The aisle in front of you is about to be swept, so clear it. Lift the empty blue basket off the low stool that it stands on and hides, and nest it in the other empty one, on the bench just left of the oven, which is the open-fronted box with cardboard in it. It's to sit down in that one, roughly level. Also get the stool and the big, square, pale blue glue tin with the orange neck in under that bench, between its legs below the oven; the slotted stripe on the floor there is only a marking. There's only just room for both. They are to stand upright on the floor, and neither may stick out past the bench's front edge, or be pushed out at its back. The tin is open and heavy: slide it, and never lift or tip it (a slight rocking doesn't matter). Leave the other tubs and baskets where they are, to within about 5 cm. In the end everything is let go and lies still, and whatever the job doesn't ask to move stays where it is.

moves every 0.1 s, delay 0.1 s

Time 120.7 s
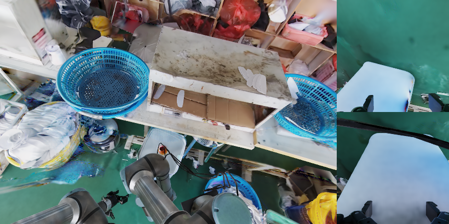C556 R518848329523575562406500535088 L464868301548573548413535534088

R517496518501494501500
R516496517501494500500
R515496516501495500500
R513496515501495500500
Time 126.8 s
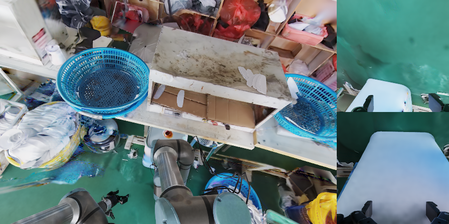C556 R534843361513575565402500519088 L464867301548573548413535534088

R504495525502500500500
R504496524
R505495525
R505495525502500499500
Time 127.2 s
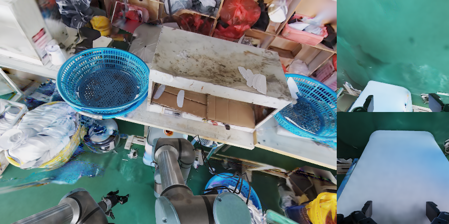C556 R535843365513574566402499519088 L464867301548573548413535534088

R504496523
R504495524
R505495525
R505496523502500500500
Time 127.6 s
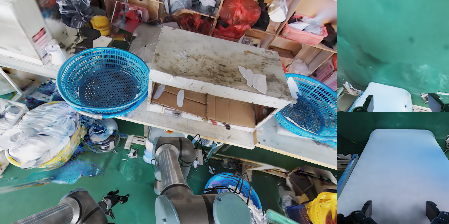C556 R536842370513573567402500519088 L464867301548573548413535534088

R505495525
R505495526
R504496524
R504495525502500500500
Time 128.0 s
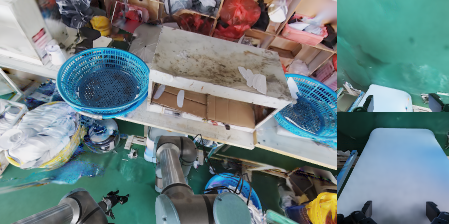C556 R537841375513572568402500519088 L464867301548573548413535534088

R504495525
R504495523
R505495524502500499500
R505495525
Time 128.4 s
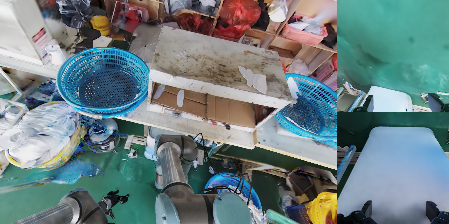C556 R538841380513572569402499519088 L464867301548573548413535534088

R505495524
R505495525502500499500
R505495525
R505495524
